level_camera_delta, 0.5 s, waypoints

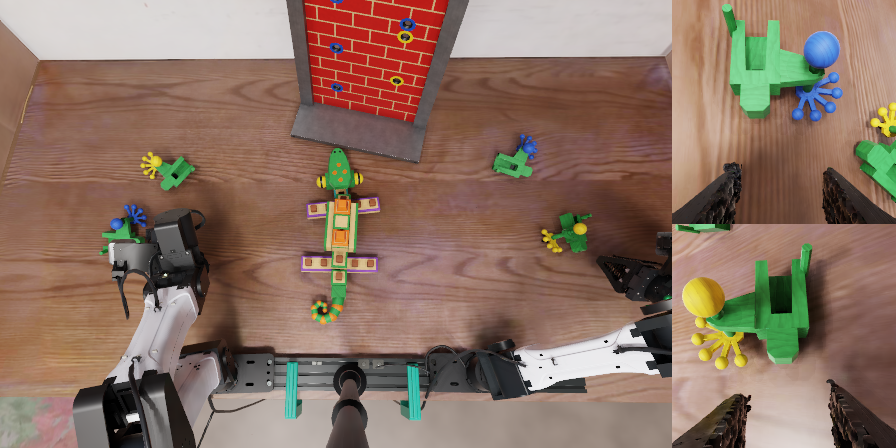R 536 807 209, -38 63 68, 88 47 6, 39. L -370 792 246, -65 61 45, 9 -53 84, 38. Camera 873, -1 94 34, 100 1 0

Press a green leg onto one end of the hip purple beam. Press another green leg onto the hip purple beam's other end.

R495505501499499503499 L483519495496496502499
